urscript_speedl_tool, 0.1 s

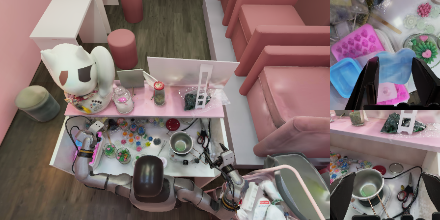R 231 804 264, -37 27 89, 93 1 38, 82. L -383 954 376, 5 95 32, 83 13 -54, 35. Camera 1135, 0 86 51, 100 -1 0

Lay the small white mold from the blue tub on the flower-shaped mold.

speedl(in_tool([0.000, 0.000, 0.000, 0.00, 0.00, 0.00]), a=5) # right
rq_move(0) # right
speedl(in_tool([0.097, 0.227, 0.041, -0.47, 0.03, 1.01]), a=5) # left
rq_move(255) # left
